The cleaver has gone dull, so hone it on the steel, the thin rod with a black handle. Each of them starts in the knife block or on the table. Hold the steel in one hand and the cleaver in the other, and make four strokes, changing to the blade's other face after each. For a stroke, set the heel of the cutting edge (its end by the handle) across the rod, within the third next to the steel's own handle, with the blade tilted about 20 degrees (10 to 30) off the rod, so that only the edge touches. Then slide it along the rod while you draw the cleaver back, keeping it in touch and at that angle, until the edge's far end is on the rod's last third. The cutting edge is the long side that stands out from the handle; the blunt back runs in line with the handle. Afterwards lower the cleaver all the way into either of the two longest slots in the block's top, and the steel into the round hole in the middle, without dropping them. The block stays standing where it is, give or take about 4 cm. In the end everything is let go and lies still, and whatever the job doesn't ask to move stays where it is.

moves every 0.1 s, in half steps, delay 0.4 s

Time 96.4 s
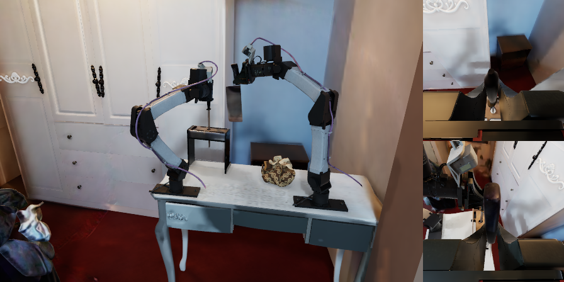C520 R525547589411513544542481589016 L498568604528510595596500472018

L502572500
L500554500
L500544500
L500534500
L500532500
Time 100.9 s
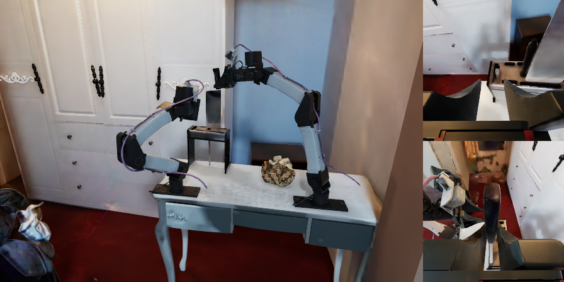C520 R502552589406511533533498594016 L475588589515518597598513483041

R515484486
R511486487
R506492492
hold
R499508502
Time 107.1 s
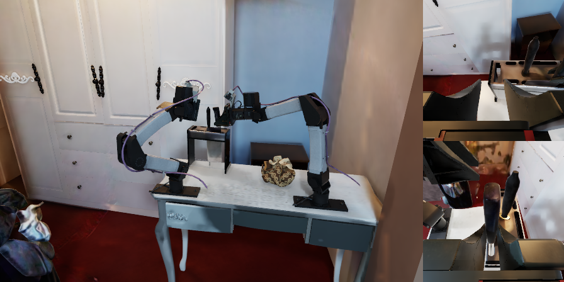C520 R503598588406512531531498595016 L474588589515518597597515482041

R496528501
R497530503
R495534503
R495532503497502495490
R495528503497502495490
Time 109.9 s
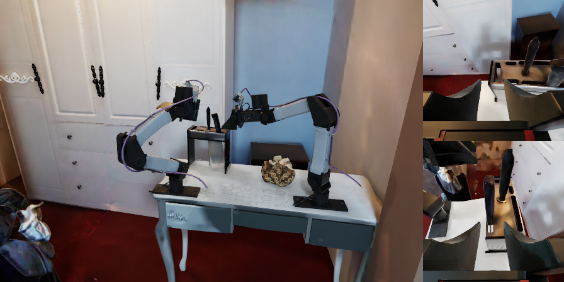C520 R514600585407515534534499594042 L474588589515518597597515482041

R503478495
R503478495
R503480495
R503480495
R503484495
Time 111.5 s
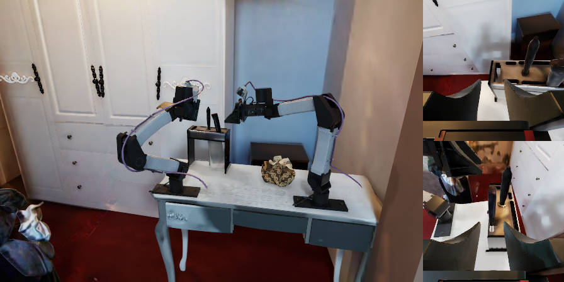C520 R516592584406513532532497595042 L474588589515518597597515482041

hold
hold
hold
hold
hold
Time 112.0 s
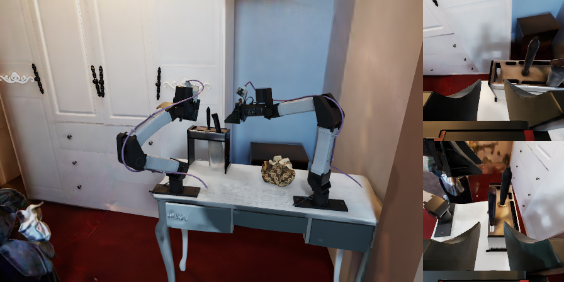C520 R516592584406513532532497595042 L474588589515518597597515482041

done
